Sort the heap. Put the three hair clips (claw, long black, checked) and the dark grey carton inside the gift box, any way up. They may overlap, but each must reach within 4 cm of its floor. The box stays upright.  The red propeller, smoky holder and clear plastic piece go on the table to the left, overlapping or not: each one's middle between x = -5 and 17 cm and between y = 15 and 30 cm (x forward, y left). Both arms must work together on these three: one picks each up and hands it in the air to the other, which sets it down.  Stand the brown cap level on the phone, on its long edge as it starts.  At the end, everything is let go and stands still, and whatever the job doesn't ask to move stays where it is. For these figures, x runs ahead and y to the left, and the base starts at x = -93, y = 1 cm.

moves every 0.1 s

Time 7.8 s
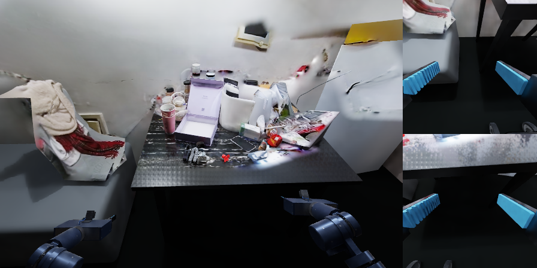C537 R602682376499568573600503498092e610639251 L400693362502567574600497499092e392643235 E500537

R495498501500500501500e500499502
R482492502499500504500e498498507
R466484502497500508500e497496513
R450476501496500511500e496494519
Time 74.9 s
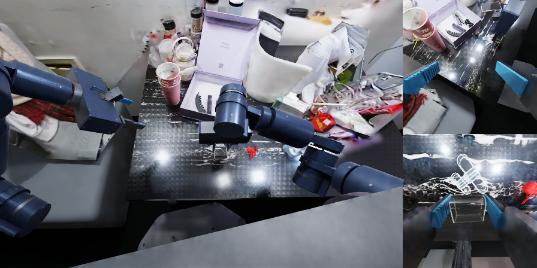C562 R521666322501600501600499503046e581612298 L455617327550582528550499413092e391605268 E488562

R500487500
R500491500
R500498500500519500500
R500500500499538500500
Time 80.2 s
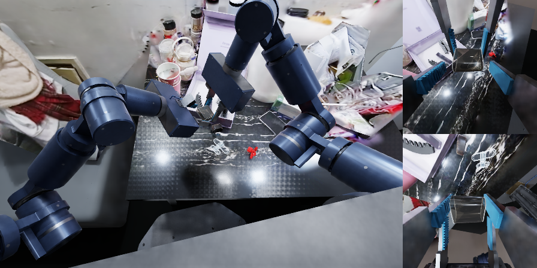C562 R509629336471594484549500413046e568596308 L503625333562571535550499413070e414609265 E488562

L501501501
L502501501
L502502501
L501501501
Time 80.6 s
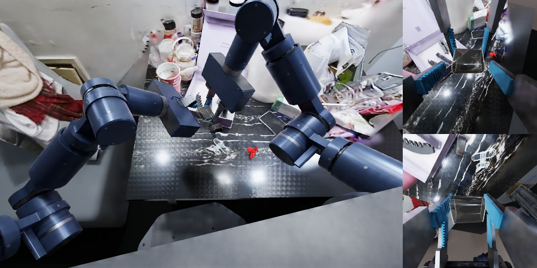C562 R509629336471594484549500413046e568596308 L503626334562571535550499413070e415608265 E488562

L501501501
L501501500500500500495
L500500500500500500495
L500500500500500500490
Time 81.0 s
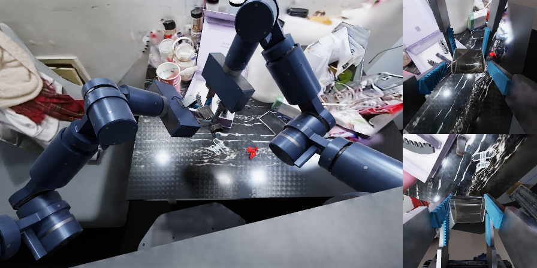C562 R509629336471594484549500413046e568596308 L503626334562571535550499413062e415608265 E488562

L500500500500500500490
L500500500500500500490
L500500500500500500490
L500500500500500500490
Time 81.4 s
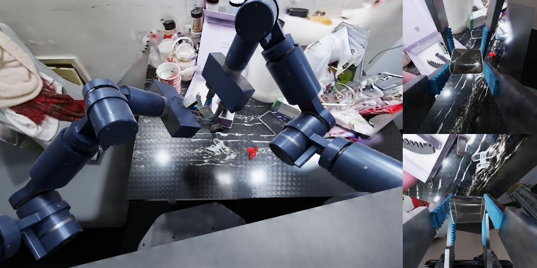C562 R509629336471594484549500413046e568596308 L504626333562571535550499413047e415608265 E488562

L500500500501500500490
L500500500501500500490
L500500500500500500495
L500500500500500500495
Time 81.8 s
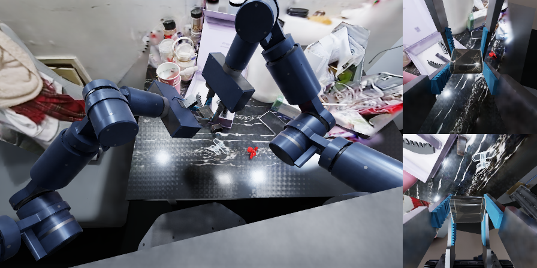C562 R509629336471594484549500413046e568596308 L504626333562570535550500413046e415609265 E488562

L500500500500500500495
L500500500500500500505
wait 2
R500500500500500500516
R500500500500500500516
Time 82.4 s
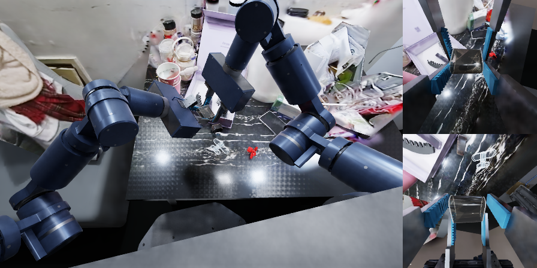C562 R509629336471594484549500413059e568596308 L504626333562570535550500413046e415609265 E488562

hold
hold
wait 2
R504496502
R508492504
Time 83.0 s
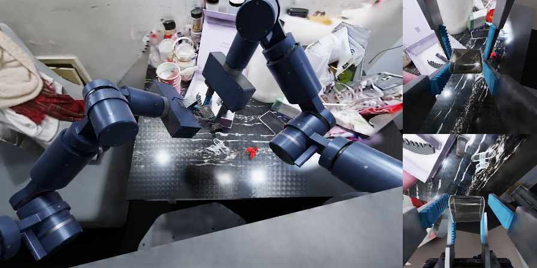C562 R510628336471594483550500413062e569596309 L504626333562570535550500413046e415609265 E488562

R508490505
R508490505
R508491505
R509491505e512494509
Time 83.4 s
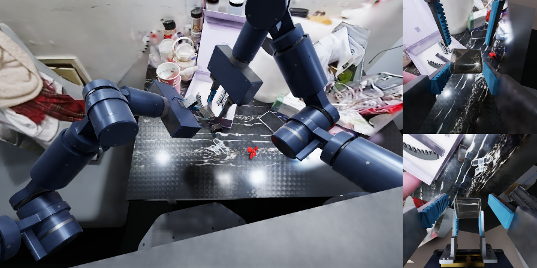C562 R514624338471594483549500413062e570594311 L504626333562570535550500413046e415609265 E488562

R505494503e510496507
R501499501
hold
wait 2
L498505501500501500500e496500500
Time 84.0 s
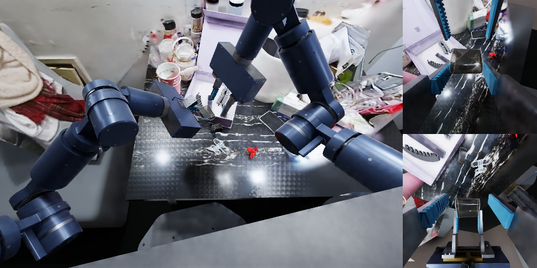C562 R515623339471594483550500413062e573593313 L504627333562570535549500413046e414609265 E488562

L493520502499504499500e487505497
L485537504499506497500e475511493
L475548507499505495500e464514488
L464554511500503493500e458514485
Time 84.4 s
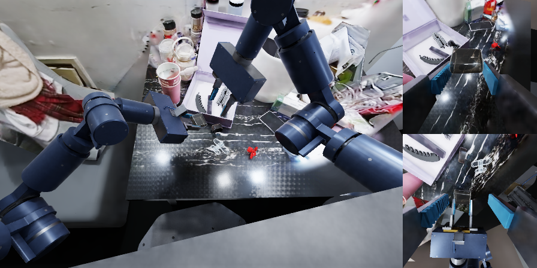C562 R515623339471594483550500413062e573593313 L496643336569567530541498409046e403613261 E488562

L454552516502500492500e455512482
L446548519503496494500e457509482
L444540520504493495500e462506482
L451529517504493496500e471503485
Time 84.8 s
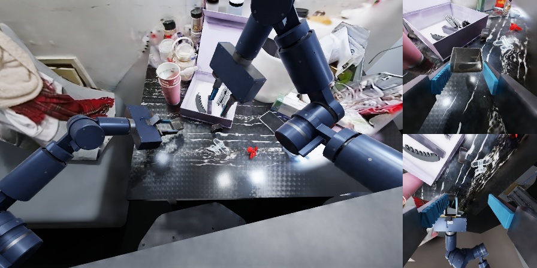C562 R515623339471594483550500413062e573593313 L474662344572558537546499411046e386617254 E488562

L467518511502495499500e482501491
L487506504e494500497
L498501500
hold
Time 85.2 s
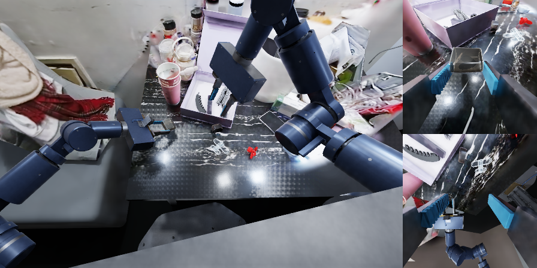C562 R515623339471594483550500413062e573593313 L468666346571558540549500413046e383617252 E488562

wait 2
L500505500
L500512500
L500508500
L500507500
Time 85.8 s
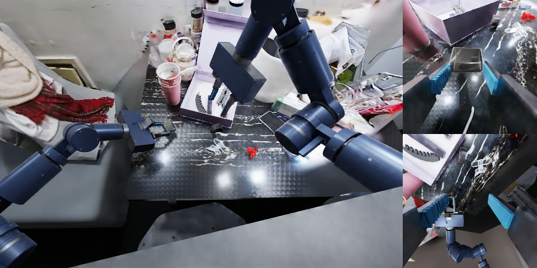C562 R515623339471594483550500413062e573593313 L468669345571558540549500413046e383618252 E488562

L500511500
L500508500
Re507498503 L500505500
Re508498504 L501505500
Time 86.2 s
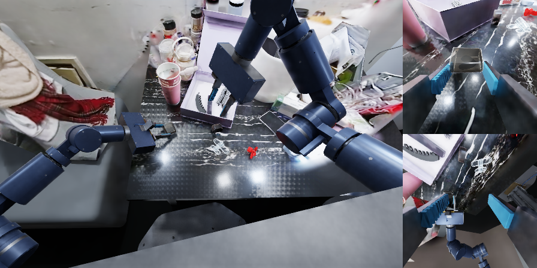C562 R514623339471594483550500413062e574592313 L468673345571558540549500413046e384618252 E488562

L500503501500500499514
L500500501500500499514
hold
hold
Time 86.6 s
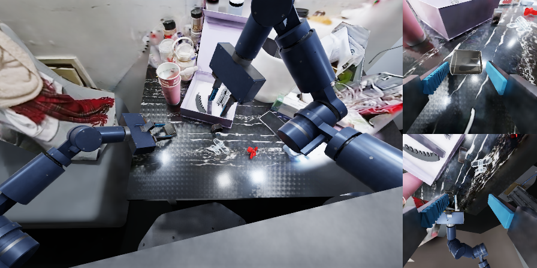C562 R515623339471594483550500413062e574592313 L468673345572557540549500413060e384618252 E488562

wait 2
R500499500495515498500 L500495500
R500500500491528495500 L500490500
R500500500493524496500 L500491500
R500500500494521496500 L500492500
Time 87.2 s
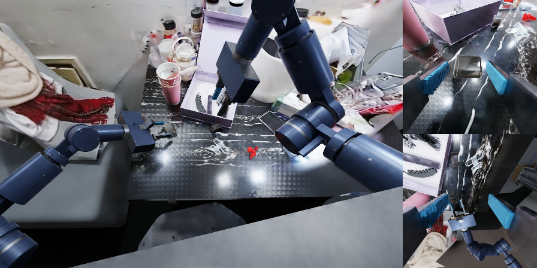C562 R514623339471594484516488402062e573593313 L468670346572557540549499413060e384618252 E488562

R500500499493522496500 L499492500
R500500499493520497500 L499493500
R500500500494517497500e503499502 L500494500
R500500500495515497500e504498502 L500494500
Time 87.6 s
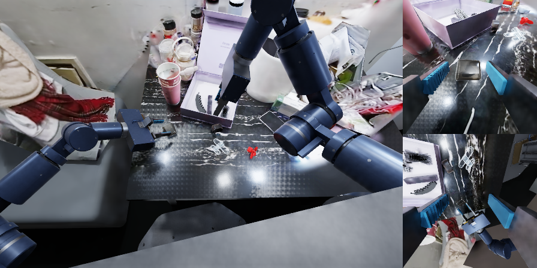C562 R514623339471594483485478404062e572593312 L468667346572557540549499413060e383618252 E488562

R501500500496514497500 L500495500
R500500500496514497500 L500496500
R500500500496512498500 L500496500
R500500500496511498500 L499496500
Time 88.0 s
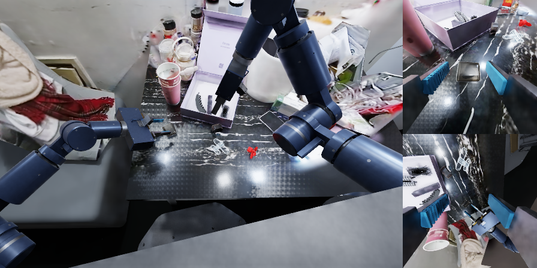C562 R514623339471594483465473410062e571593312 L468665346572557540549499413060e382617252 E488562

R500500500497510498500 L499496500
R500500500498507499500e506499503 L500497500
R500500500499503500500e508498504 L500497500500500500507
L500497500500500500507
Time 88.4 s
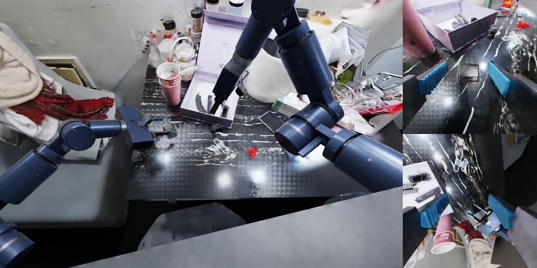C562 R514623339471594483457471415062e572593312 L468663346572557540549499413065e382617252 E488562

L500498500
L500498500
L499498500
L499498500
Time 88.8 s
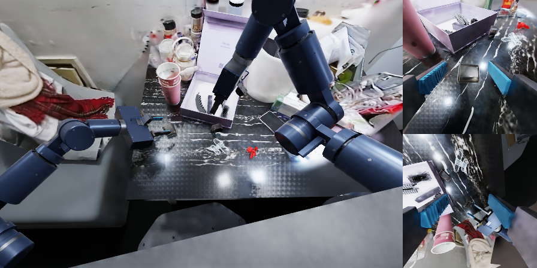C562 R514623339471594483457471415062e573593312 L468662346572557540549499413066e382617252 E488562

Re506497503 L500498500
Re507497504 L500497500
L500497500
L499498500
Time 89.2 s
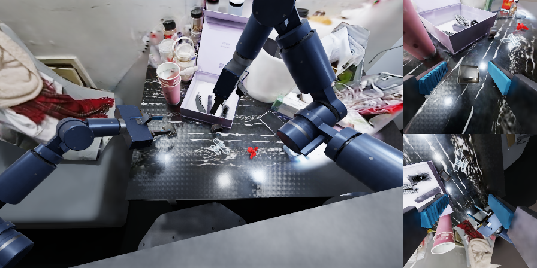C562 R514623339471594483457471415062e574592313 L468661346572557540549499413066e382617252 E488562

L499498500
L500498500
hold
hold
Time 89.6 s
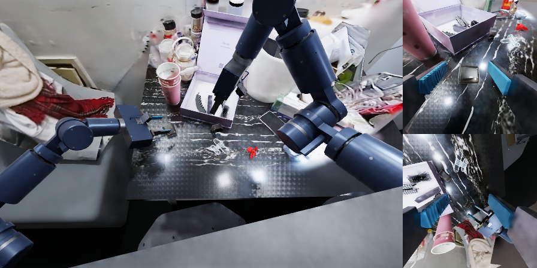C562 R514623339471594483457471415062e574593313 L468661346572557540549499413066e381617252 E488562

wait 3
R501507500500502498500e501502499
R504524499501507493500e503510495
R508543496502513489500e506519489
R511557492503516486500e509525484
